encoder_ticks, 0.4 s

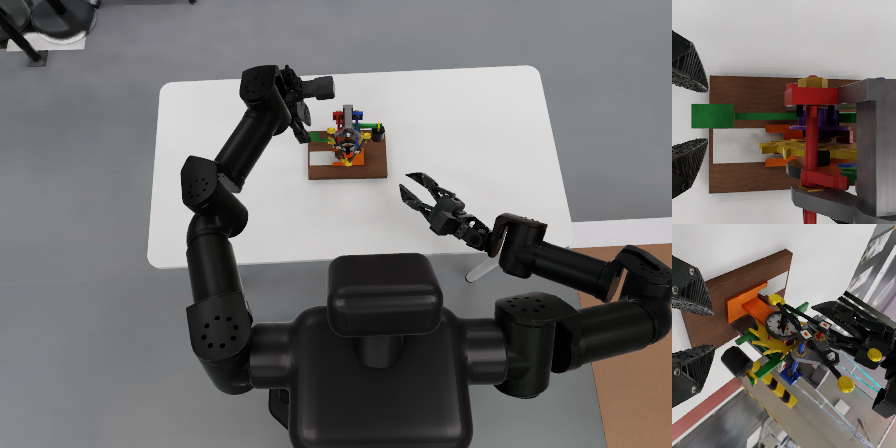R joints -38 -72 81 -116 -17 -5 -19, 443 -126 131, 72 63 -29, 65 -47 59, 27. L joints -72 18 -68 -49 -8 26 -79, 606 132 107, 0 -25 -97, -100 0 0, 42. Camera -24 57 1250, 30 0 -95, -2 -100 -1
1620,1233,2971,727,1857,1995,1833,27,1224,2257,1275,1486,1952,2340,1151,42

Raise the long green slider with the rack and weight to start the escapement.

1620,1233,2971,727,1857,1995,1833,28,1211,2286,1279,1440,1953,2363,1124,43
